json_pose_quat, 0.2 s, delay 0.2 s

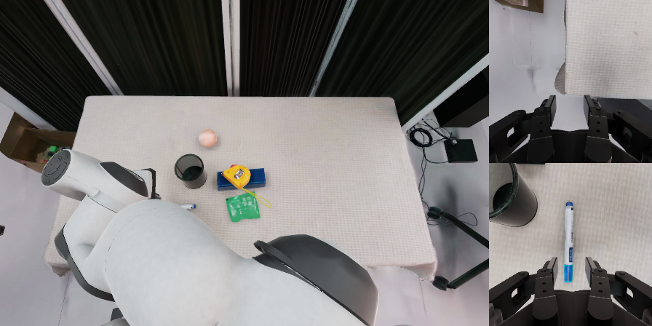R 340 253 85, 2 -24 -97, -99 -16 2, 35. L 231 567 230, 1 2 -100, 9 -100 -1, 35. Camera 198 1 840, 36 0 -93, 6 -100 2
{"right": {"position": [0.340, 0.253, 0.085], "rotation": [0.088, 0.758, -0.641, 0.085], "gripper": 0.035}, "left": {"position": [0.231, 0.567, 0.230], "rotation": [0.008, -0.999, -0.046, -0.004], "gripper": 0.035}}

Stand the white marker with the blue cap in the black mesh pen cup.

{"right": {"position": [0.344, 0.259, 0.094], "rotation": [0.080, 0.752, -0.648, 0.094]}, "left": {"position": [0.219, 0.579, 0.237], "rotation": [0.000, -0.999, -0.032, 0.003]}}
